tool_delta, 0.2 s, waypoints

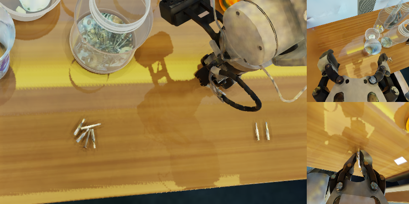R 284 834 243, 0 100 0, 83 0 55, 8. L -153 629 213, 20 57 80, 97 -2 -22, 120. Camera 847, 22 95 22, 97 -22 0

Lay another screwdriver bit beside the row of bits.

R500500503500500500492
